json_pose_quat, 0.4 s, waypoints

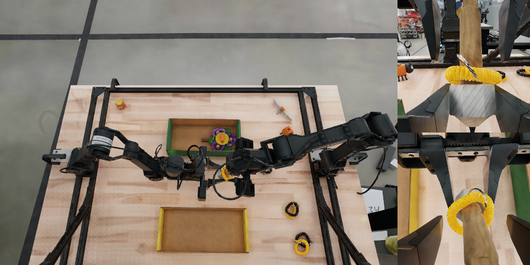R -46 -93 156, 4 53 -85, 100 -5 1, 58. L -46 -69 120, -3 -100 -4, -100 3 0, 36. Camera -301 6 1047, 41 1 -91, 0 -100 -1
{"right": {"position": [-0.046, -0.093, 0.156], "rotation": [0.185, -0.696, -0.663, -0.204], "gripper": 0.058}, "left": {"position": [-0.046, -0.069, 0.120], "rotation": [0.497, 0.501, -0.518, 0.484], "gripper": 0.036}}

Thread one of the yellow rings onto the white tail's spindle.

{"right": {"position": [-0.047, -0.100, 0.167], "rotation": [0.186, -0.696, -0.663, -0.205], "gripper": 0.080}, "left": {"rotation": [0.497, 0.501, -0.517, 0.485], "gripper": 0.000}}
